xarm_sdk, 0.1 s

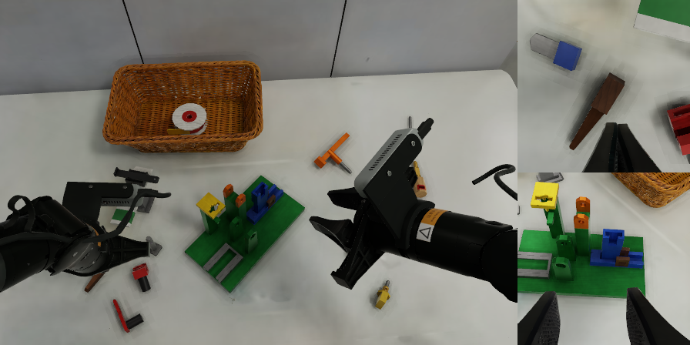R 220 -94 212, 55 60 -59, 76 -65 5, 37. L 238 241 72, 24 12 -96, 1 -99 -12, 0. Camera -1 15 684, 52 -4 -85, -9 -100 0
right.set_servo_cartesian([220.2, -93.8, 212.3, 175.1, -53.8, 53.4])
right.set_gripper_position(314)
left.set_servo_cartesian([238.0, 241.1, 71.6, -173.0, -13.7, -1.2])
left.set_gripper_position(0)

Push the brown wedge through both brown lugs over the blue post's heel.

right.set_servo_cartesian([220.1, -93.7, 212.0, 175.3, -53.7, 53.3])
right.set_gripper_position(308)
left.set_servo_cartesian([239.1, 242.7, 70.8, -173.1, -12.4, -4.5])
left.set_gripper_position(119)
